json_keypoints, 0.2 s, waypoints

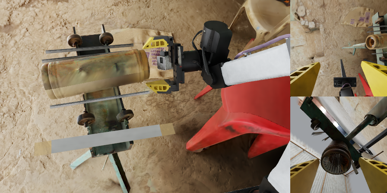R 370 -80 841, 1 100 -6, -68 -4 -73, 93. L 276 352 1009, 44 0 -90, 1 -100 0, 94. Camera 54 40 1272, 46 -19 -87, -19 -98 11
{"right": {"points": [369.4, -200.0, 848.4, 409.0, -78.1, 882.4, 331.9, -82.4, 799.8]}, "left": {"points": [222.6, 352.2, 1116.7, 276.1, 294.9, 1009.3, 275.4, 409.3, 1008.9]}}

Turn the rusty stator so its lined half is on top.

{"right": {"points": [357.0, -225.2, 861.6, 394.8, -105.2, 904.5, 332.9, -105.8, 808.3]}}
